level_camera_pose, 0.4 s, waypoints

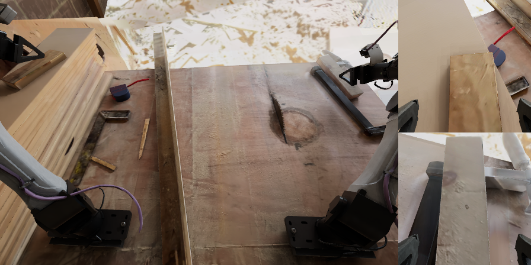R 603 482 638, -21 61 76, 95 -7 32, 81. L -507 288 512, 29 71 64, 91 0 -41, 90. Camera 562, -2 81 59, 100 2 0
R651621410479561576595493532081 L373572378529571564591500459090

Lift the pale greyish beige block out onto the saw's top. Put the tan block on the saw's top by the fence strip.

R648629416478561576595494531080 L377581383528572564592500460090
